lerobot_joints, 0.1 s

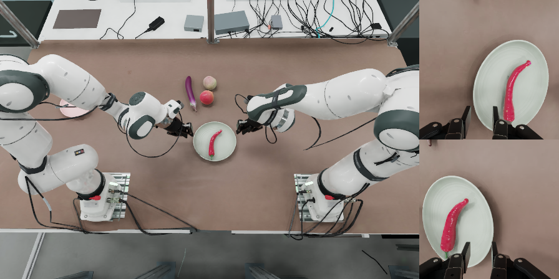R joints 34 -1 21 -154 72 161 -19, 256 -150 110, -5 46 -89, 9 -88 -47, 32. L joints 28 21 -78 -158 -3 182 -43, 243 108 108, 0 -47 -88, 0 -88 47, 32. Camera -228 -14 1127, 40 2 -92, 0 -100 -2
{"right_j1.pos": 33.6, "right_j2.pos": -1.4, "right_j3.pos": 21.3, "right_j4.pos": -153.8, "right_j5.pos": 71.7, "right_j6.pos": 161.2, "right_j7.pos": -19.5, "right_grip.pos": 36, "left_j1.pos": 28.4, "left_j2.pos": 21.2, "left_j3.pos": -78.0, "left_j4.pos": -158.2, "left_j5.pos": -2.8, "left_j6.pos": 181.9, "left_j7.pos": -43.2, "left_grip.pos": 36}

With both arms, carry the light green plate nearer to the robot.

{"right_j1.pos": 33.6, "right_j2.pos": -1.4, "right_j3.pos": 21.3, "right_j4.pos": -153.8, "right_j5.pos": 71.7, "right_j6.pos": 161.3, "right_j7.pos": -19.5, "right_grip.pos": 36, "left_j1.pos": 28.4, "left_j2.pos": 21.0, "left_j3.pos": -77.8, "left_j4.pos": -158.1, "left_j5.pos": -2.7, "left_j6.pos": 181.8, "left_j7.pos": -43.0, "left_grip.pos": 36}
